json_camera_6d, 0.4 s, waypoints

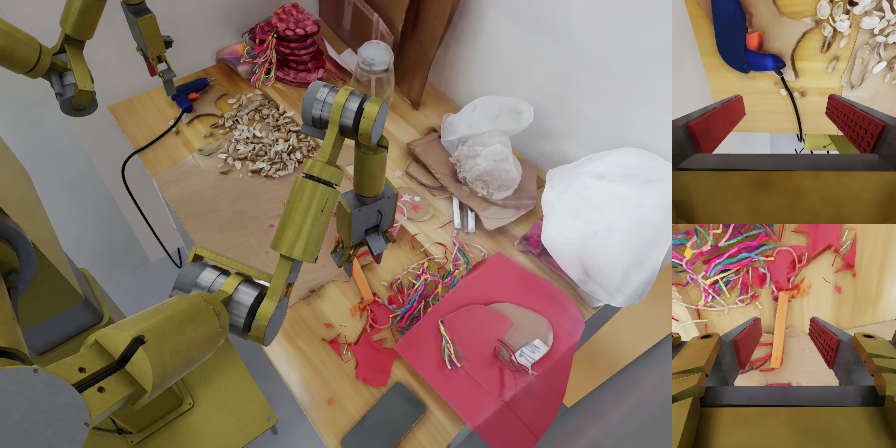R 50 74 914, 0 61 79, -88 38 -29, 53. L -426 -344 1190, -1 59 81, 60 64 -47, 83. Camera 857, 0 -59 -81
{"right": {"position": [0.050, 0.074, 0.914], "rotation": [0.477, 0.697, -0.535, -0.879, 0.379, -0.289], "gripper": 0.053}, "left": {"position": [-0.426, -0.344, 1.190], "rotation": [0.797, -0.484, 0.361, 0.604, 0.644, -0.470], "gripper": 0.083}}

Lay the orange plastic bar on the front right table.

{"right": {"position": [0.043, 0.053, 0.932], "rotation": [0.337, 0.753, -0.565, -0.942, 0.270, -0.201], "gripper": 0.051}, "left": {"position": [-0.426, -0.344, 1.190], "rotation": [0.797, -0.485, 0.360, 0.604, 0.643, -0.471], "gripper": 0.083}}
